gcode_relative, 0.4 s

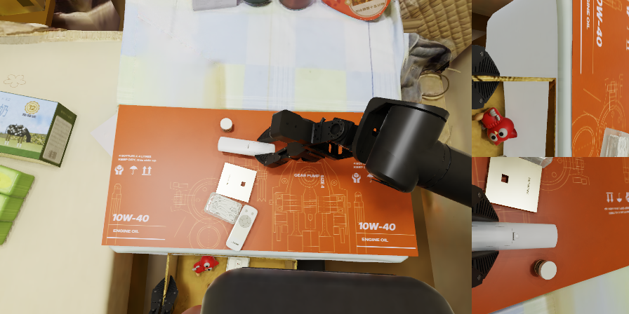R 354 -13 52, 8 55 -83, 99 -13 2, 36. L 21 213 -61, 72 -3 -69, -3 -100 1, 4. Camera 155 46 776, 24 1 -97, 3 -100 0

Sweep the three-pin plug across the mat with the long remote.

T1 G91 G1 X-12.3 Y0.5 Z-23.8 A-0.1 B0.0 C-0.1 S0.0
T2 G91 G1 X-1.1 Y0.6 Z-0.6 A0.0 B0.0 C0.0 S0.0
